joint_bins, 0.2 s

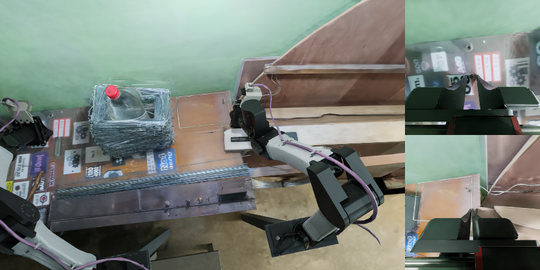R joints 18 110 53 23 7 25, 455 -171 38, 82 13 -56, -4 -96 -28, 1. L joints 30 136 103 -21 25 31, 518 541 18, 67 -11 -73, -16 -99 -1, 26. Camera 149 -2 814, 30 -5 -95, -18 -98 0

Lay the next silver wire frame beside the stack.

130 135 127 134 132 126 0 128 128 128 128 128 128 77
